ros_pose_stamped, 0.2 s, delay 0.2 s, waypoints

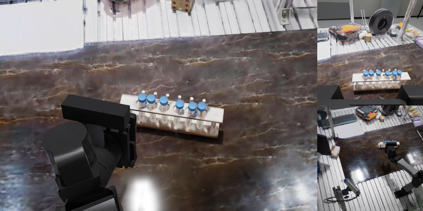R 452 40 203, 87 -33 -35, -33 -94 7, 32. Camera 149 6 805, 50 -5 -86, -9 -100 0
pose: {position: {x: 0.4518, y: 0.0396, z: 0.2034}, orientation: {x: 0.814, y: -0.119, z: 0.555, w: 0.124}}
gripper: {position: 0.0324}

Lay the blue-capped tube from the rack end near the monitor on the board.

pose: {position: {x: 0.4772, y: 0.0351, z: 0.1615}, orientation: {x: 0.779, y: -0.190, z: 0.559, w: 0.211}}
gripper: {position: 0.0332}
